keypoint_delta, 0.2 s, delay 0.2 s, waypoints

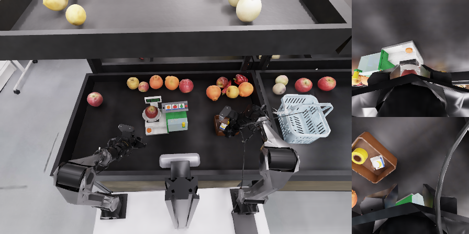R 242 879 488, -27 94 19, -60 -1 -80, 43. L -224 928 471, 20 72 67, -96 2 28, 39. Camera 1084, -2 84 54, 100 2 0

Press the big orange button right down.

R500500500502500504497500497 L499502497494505498503506496
